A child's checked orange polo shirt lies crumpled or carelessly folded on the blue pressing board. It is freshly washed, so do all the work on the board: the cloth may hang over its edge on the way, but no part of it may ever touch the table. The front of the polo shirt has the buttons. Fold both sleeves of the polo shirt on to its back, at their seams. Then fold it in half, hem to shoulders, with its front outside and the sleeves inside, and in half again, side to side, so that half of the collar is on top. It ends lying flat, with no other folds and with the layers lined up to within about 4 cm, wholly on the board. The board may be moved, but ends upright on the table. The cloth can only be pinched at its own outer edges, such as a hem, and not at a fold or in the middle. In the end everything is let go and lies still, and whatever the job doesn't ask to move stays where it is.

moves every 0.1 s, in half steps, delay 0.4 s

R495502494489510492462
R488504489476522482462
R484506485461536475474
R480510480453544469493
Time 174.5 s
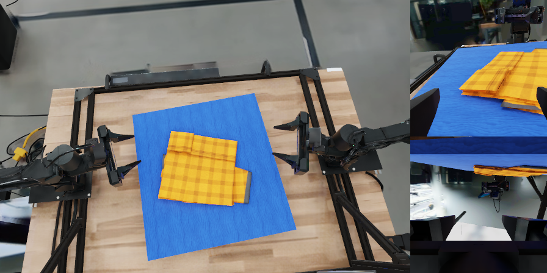C568 R546694328401501513487506401080 L443698323594509532531511406080

R478510473450546467500
R479508474451546465500
R481512473451546465500
R479510474451546465500
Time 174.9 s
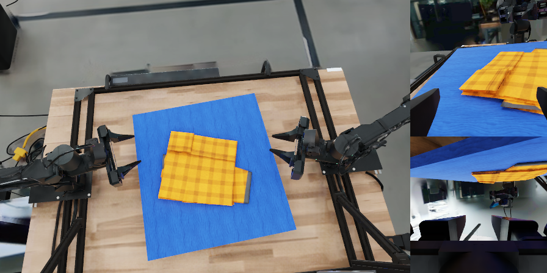C568 R543694326406518527471491405043 L443698323594509532531511406080

R481512473451546465500
R482512471451544465500
R482510471451546465500
R480510470449546464500
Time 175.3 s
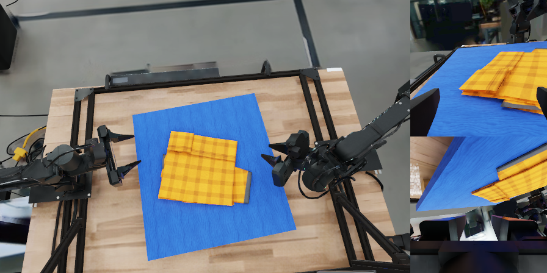C568 R539697320427552544437473427043 L443698323594509532532511406080

R480508470449546464500
R481510468449544464500
R483508469449544464500
R481508468449546464500
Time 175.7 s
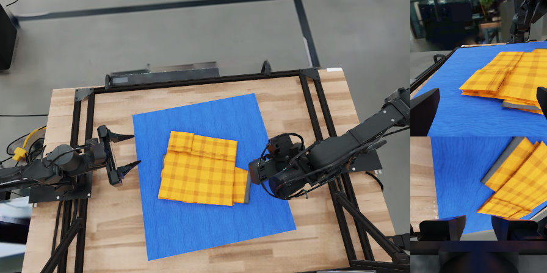C568 R535699315457581540412472462043 L443698323594509532532511406080

R485522473459538471500
R490538480471528478500
R496544489486512489500
R498542496495504496500
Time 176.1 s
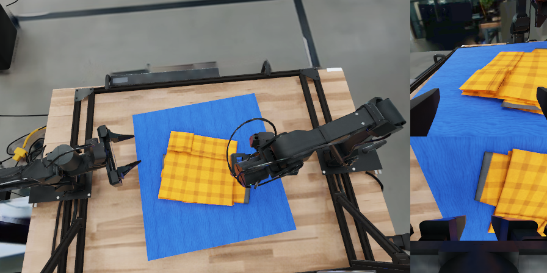C568 R531701308489598517401489500043 L443698323594509532532511406080

R502524501
R502508501
hold
hold
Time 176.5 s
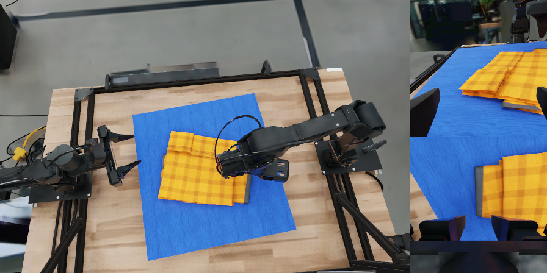C568 R529708305503600501402503518043 L443698323594509532532511406080

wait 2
R501504498
R501508498
R501508498
R501508498
R503508500
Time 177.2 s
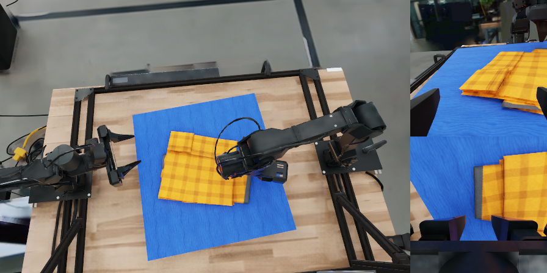C568 R529710305503600501402503518043 L443698323594509532532511406080

R501510498
R501510498
R501508498
R503508500
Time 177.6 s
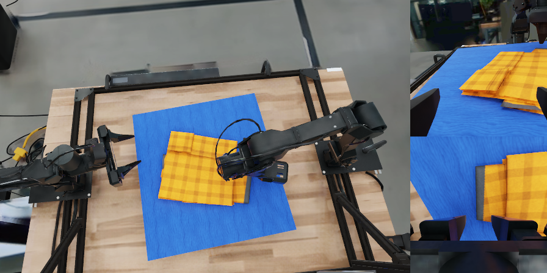C568 R530711305503600501402503517043 L443698323594509532532511406080

R500508500
R500508500
R500508500
R500510500
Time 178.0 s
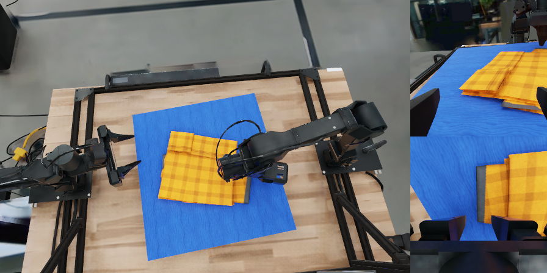C568 R531713305503600501402503517043 L443698323594509532532511406080

R500510500
R500510500
R500508500
R501508498
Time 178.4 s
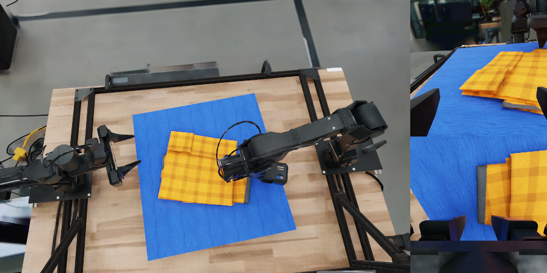C568 R531714305503600501402503517043 L443698323594509532532511406080

R500510500
R500512500
R500510500
R500500500
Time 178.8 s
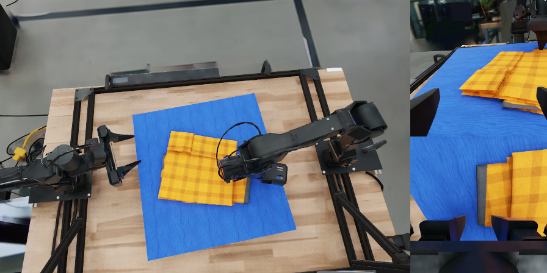C568 R531716305503600501402503517043 L443698323594509532532511406080

hold
hold
hold
R500498500500500500487
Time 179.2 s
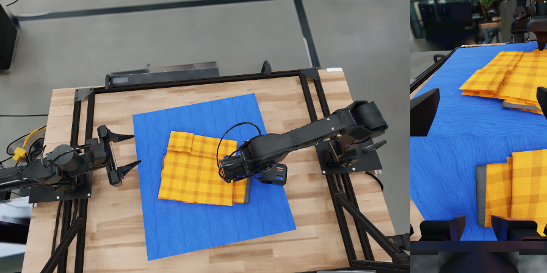C568 R531717305502600501402502517042 L443698323594509532532511406080

R500488500499500502487
R501490498500500500462
R500494500500500500470
R498498499500500500483
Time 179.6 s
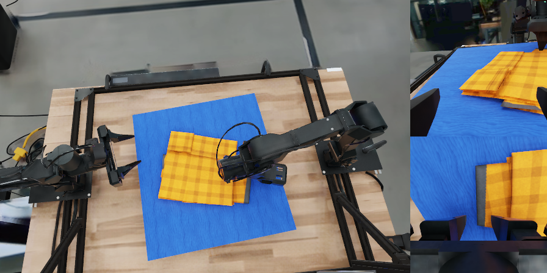C568 R530717305502600501402502517040 L443698323594509532532511406080

R500500500500500500489
R500500500500500500489
R498500499499500502489
hold
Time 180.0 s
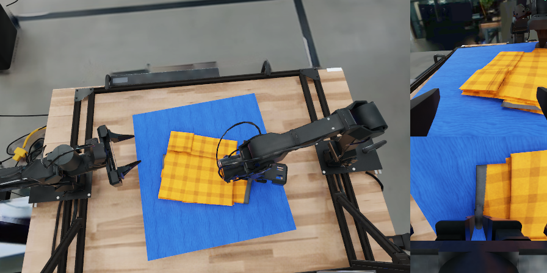C568 R530716305503600501402502517012 L443698323594509533532511406080

hold
hold
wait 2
R489472504 L501496496502502504469
R478444506501500498490 L503492492504504508469
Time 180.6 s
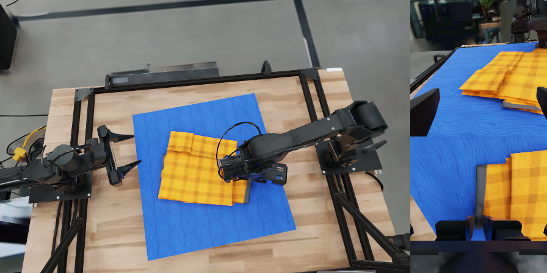C568 R530716305502600500402502517012 L443698323594509533532511406080

R469410514502488507490 L507482485512508504480
R466394522505476514490 L507474480518510499500
R474392531505456526490 L509472474521512499500
R483402535505444536490 L511468476522512501500
R489408537506438542490 L511468476522512504500
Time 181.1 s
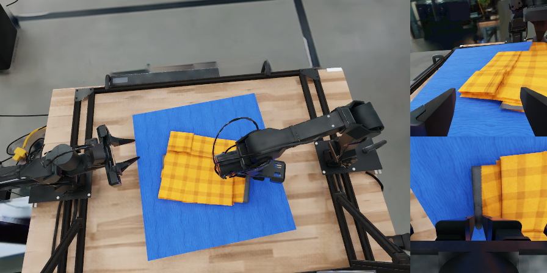C568 R527708305502600500401502517012 L443697322595510531529514405051

R488406539507440543490 L510470477521512506500
R490404540513440543490 L509470474520512503500
R488400539519442545490 L509470474522512504500
R490400540526448545490 L511470473522514504500
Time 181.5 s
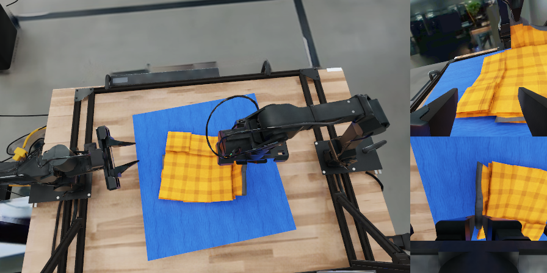C568 R522688311483598500403483485012 L445691317597506524522528406049

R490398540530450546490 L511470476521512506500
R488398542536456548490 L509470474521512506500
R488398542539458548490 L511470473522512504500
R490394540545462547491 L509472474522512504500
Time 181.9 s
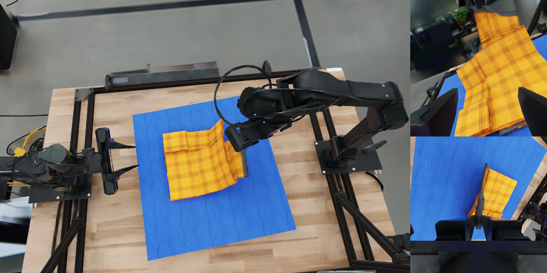C568 R520669319455589495426460447012 L447686312598507517513542410049

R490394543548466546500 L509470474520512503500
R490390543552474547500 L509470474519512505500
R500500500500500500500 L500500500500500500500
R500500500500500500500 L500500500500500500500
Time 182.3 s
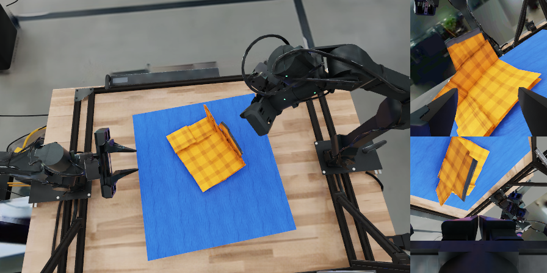C568 R517648328430571497461458418000 L448680307599508509503555417049

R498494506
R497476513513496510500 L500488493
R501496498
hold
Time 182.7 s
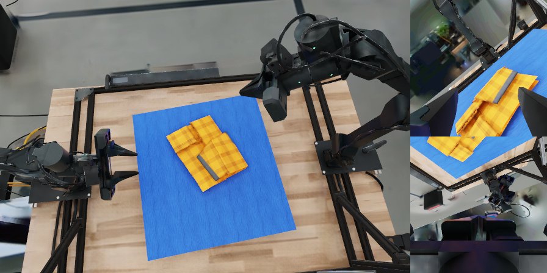C568 R515637333419558499479468408000 L450678304599511506498562421049

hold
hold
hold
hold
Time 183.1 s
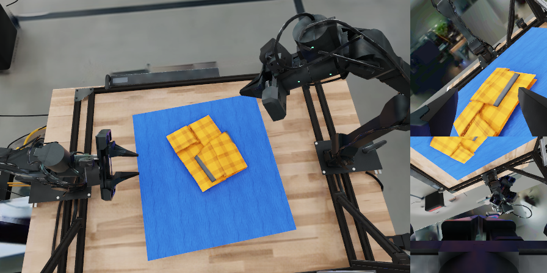C568 R515635334417556500481471406000 L450678304599512505496563422049

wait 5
R498502499500500500540
R498502499500500500540
R500500500500500500532
R501500498499500502513
hold
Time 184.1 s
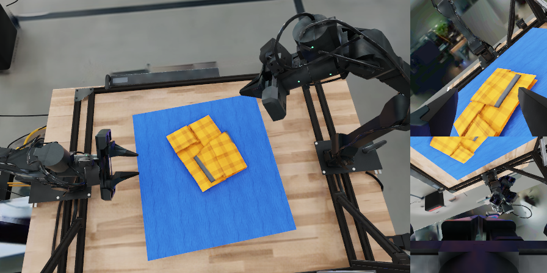C568 R515635334417556500481471406005 L450678304599512505497563422049

hold
hold
hold
R489526492499506492500
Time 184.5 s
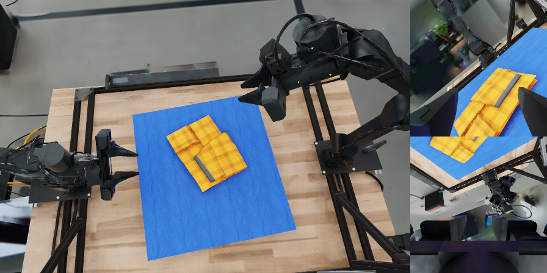C568 R515635334417556500481471406041 L450678304599512505497563422049

R477552485501512483500
R461584478501520473500
R453602472500524467500
R450610470498528466500
R450608470498528466500
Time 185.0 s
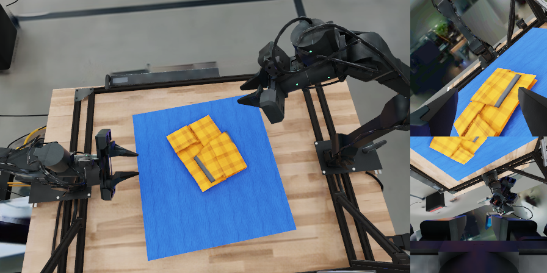C568 R514638332419558501478472407042 L450678304599512505497563422049

R452606471498528466500
R451608468500526467500
R450608470500526467500
R450604470500528467500
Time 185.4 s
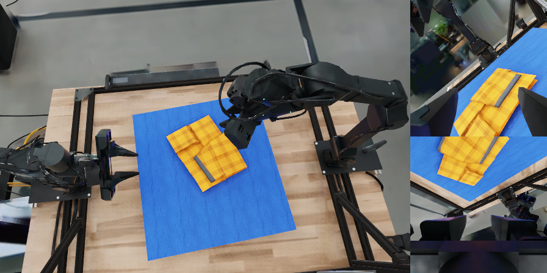C568 R505658327435575514457480412042 L450678304599512505497563422049

R451606468498528473500
R453606469497528480500
R463594479498520486500
R474580491498512489500
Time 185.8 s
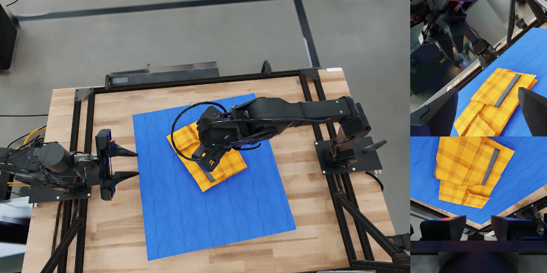C568 R496680320458587525438492422042 L450678304599512505497563422049

R486554502499504492500
R495538506500502493500
R500518503
R500508500
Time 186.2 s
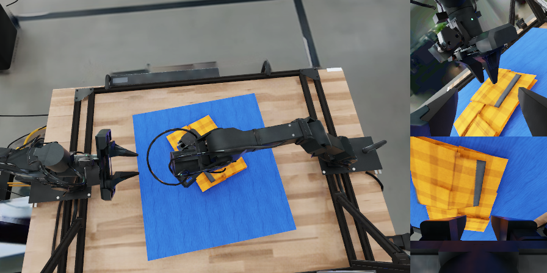C568 R488700315475592529426501433042 L450678304599512505497563422049

hold
hold
hold
R498506499
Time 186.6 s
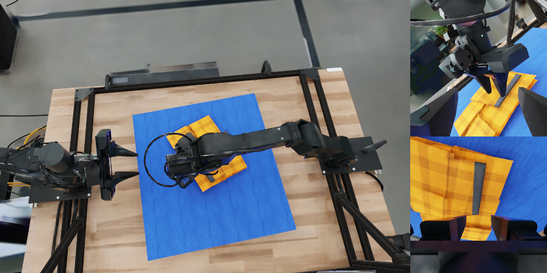C568 R487706316479593530425504434042 L450678304599512505497563422049

R500510500500500497500
R502510501
R500506500500500497500
R500508500
R500508500500500497500
R501512498
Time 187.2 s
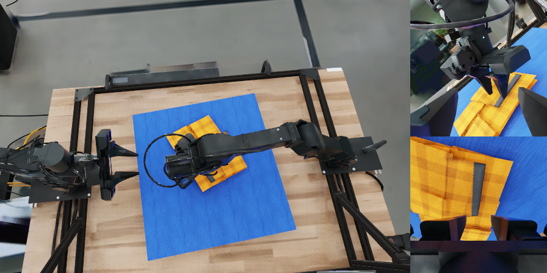C568 R487707316480593530425505434042 L450678304599512505497563422049

R500508500
R502510501500502497500
R500506500
R502508501501500496500
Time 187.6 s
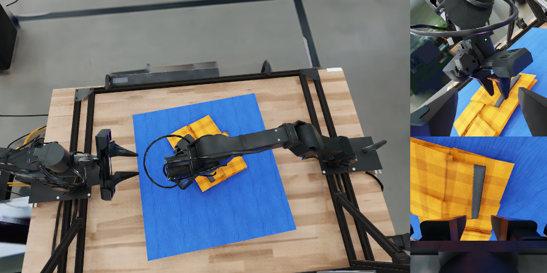C568 R487709316481594530425506434042 L450678304599512505497563422049

R502508501
R502510501
R502508501
R502510501
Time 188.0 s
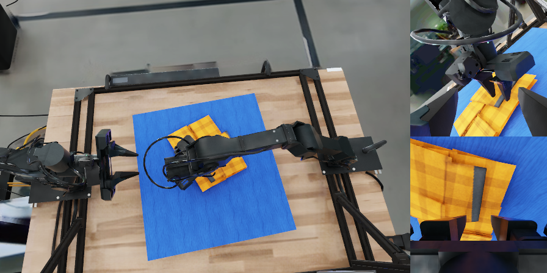C568 R488711316483594530425507434042 L450678304599512505497563422049

R500508503
R500506500
R500500500
R500500500
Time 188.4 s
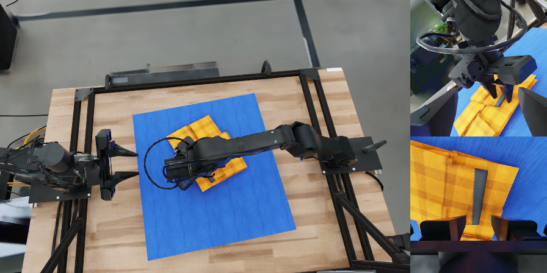C568 R488712316484594530425509434042 L450678304599512505497563422049

hold
hold
R500500500500500500488
R500500500500500500488
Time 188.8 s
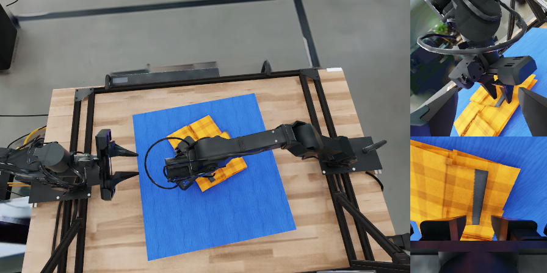C568 R488713317484594530425508434042 L450678304599512505497563422049

R500500500500500500463
R500500500500500500469
R500500500500500500481
R500500500500500500488
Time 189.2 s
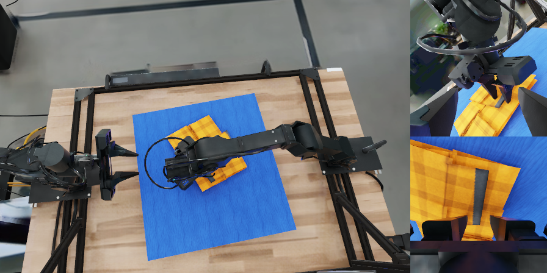C568 R488713317484594530425508434035 L450678304599512505497563422049

R500500500500500500488
R500500500500500500488
hold
hold
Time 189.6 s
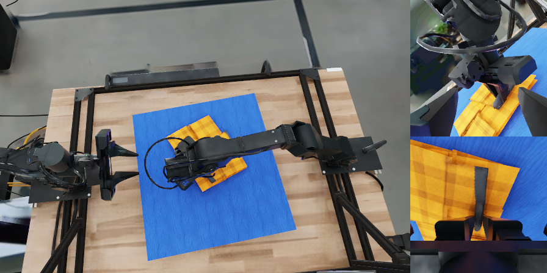C568 R488713316484594530425508434013 L450678304599512505497563422049

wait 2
R509474504496506505490
R519448512493510510490
R522432514491512516490
R522430514491512516490
R522434514491508516490
R522430514490504520490
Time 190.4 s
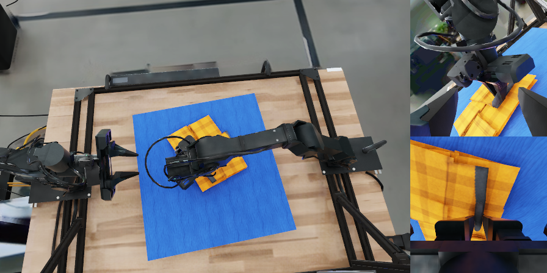C568 R489710317483594529424506436013 L450678304599512505497563422049

R519432512492500524490
R519430512493498525490
R519432512492496527490
R520432510491494526490
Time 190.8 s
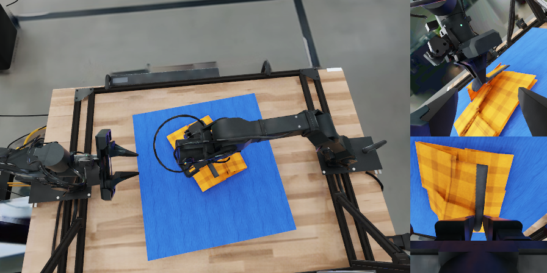C568 R493696320475594525419494441013 L450678304599512505497563422049

R511458508493496515490
R505484504
hold
hold
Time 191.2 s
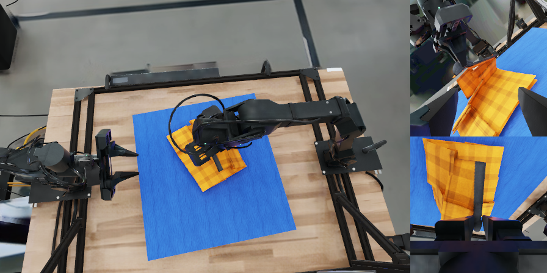C568 R497683322459589519423477441013 L450678304599512505497563422049

hold
hold
hold
hold
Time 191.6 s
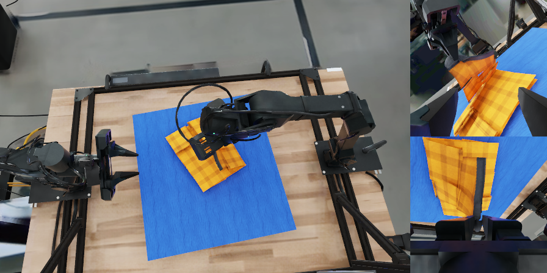C568 R497679323455588517424472441012 L450678304599512505497563422049

hold
hold
hold
hold
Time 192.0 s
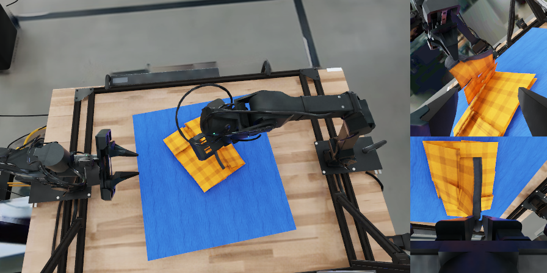C568 R498679323455588517425472441012 L450678304599512505497563422049

R507474498497502510490
R514446495490502523490
R515434497487502527490
R515434497487500527490
R516434495488500526490
R515434494487500527490
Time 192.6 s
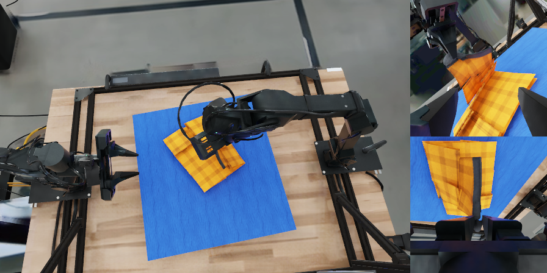C568 R498676323451586516426468441012 L450678304599512505497563422049

R510464497492502517490
R503490500
hold
hold
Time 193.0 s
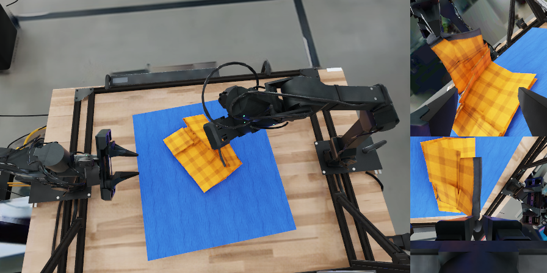C568 R501662322435576508434449445012 L450678304599512505497563422049

hold
hold
hold
hold
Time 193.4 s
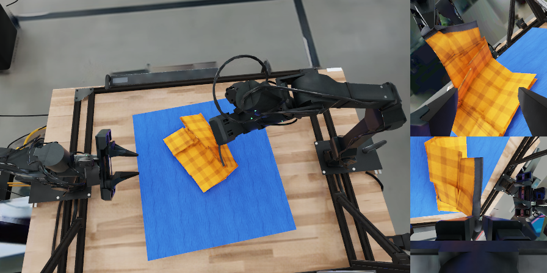C568 R502659322431572507436444447012 L450678304599512505497563422049

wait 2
R503472492493500512490
R508440486485498526490
R511426483483498535490
R509426484485500533490
R509428482489498534490
